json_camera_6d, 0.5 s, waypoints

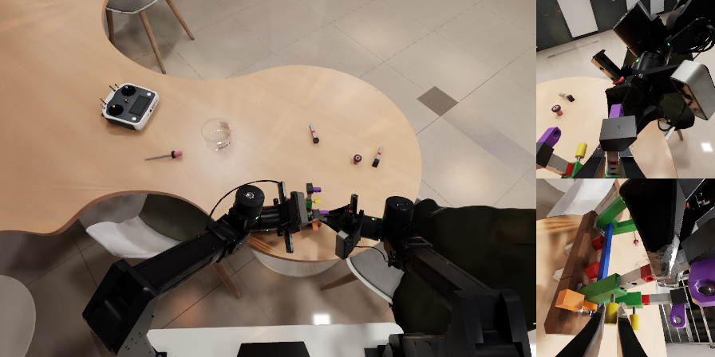R 149 103 801, -90 -16 40, -6 -87 -49, 11. L 114 90 752, 96 -3 29, 12 95 -28, 10. Camera 877, -1 -48 -88
{"right": {"position": [0.149, 0.103, 0.801], "rotation": [-0.429, 0.464, -0.775, -0.060, -0.871, -0.488], "gripper": 0.011}, "left": {"position": [0.114, 0.090, 0.752], "rotation": [0.268, -0.298, -0.916, 0.115, 0.954, -0.277], "gripper": 0.010}}

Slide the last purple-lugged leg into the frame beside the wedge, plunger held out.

{"right": {"position": [0.155, 0.103, 0.801], "rotation": [-0.426, 0.465, -0.776, -0.060, -0.870, -0.489], "gripper": 0.000}, "left": {"position": [0.114, 0.090, 0.753], "rotation": [0.271, -0.299, -0.915, 0.116, 0.954, -0.278], "gripper": 0.000}}
